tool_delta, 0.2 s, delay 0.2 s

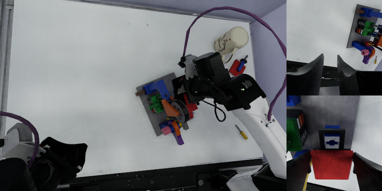R 301 582 78, -10 98 20, 91 1 41, 72. L -60 471 -82, 21 79 58, 69 -54 48, 23. Camera 700, 23 97 12, 97 -23 0

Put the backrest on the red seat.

R500500501500500500510 L500500500500500500501
